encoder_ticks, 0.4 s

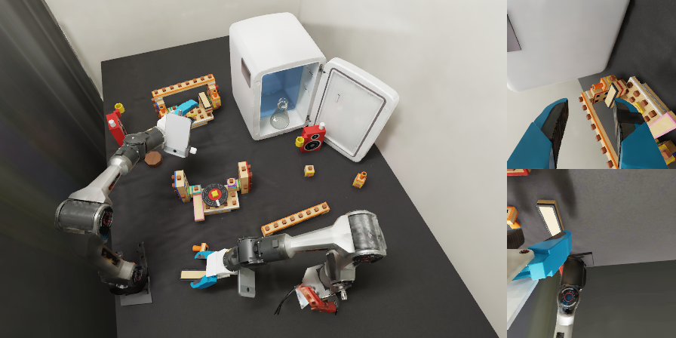R joints 73 86 -55 -6 33 -37, 17 109 62, 2 50 -87, -100 4 0, 66. L joints 64 95 -66 -84 21 -33, 533 138 213, 77 -49 -41, -27 33 -90, 54. Camera -191 -45 1030, 51 -3 -86, -3 -100 1
2873,3030,1426,1985,2426,1629,66,2774,3132,1297,1087,2289,1673,54

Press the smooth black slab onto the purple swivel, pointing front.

2876,3039,1432,1985,2413,1630,67,2760,3128,1271,1064,2301,1695,55
